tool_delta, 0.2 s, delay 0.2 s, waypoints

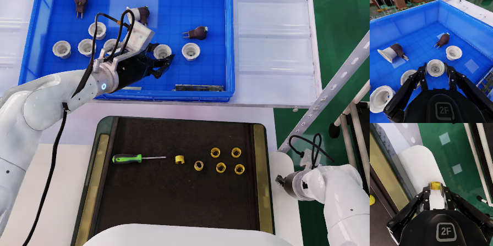R 335 1025 262, 11 97 24, 91 1 -42, 24. L -56 704 550, 48 52 70, 80 7 -60, 48. Camera 1033, 0 90 43, 100 0 0

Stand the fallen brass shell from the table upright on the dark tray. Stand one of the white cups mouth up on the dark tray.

R510493452508506491485 L539516460502500499484
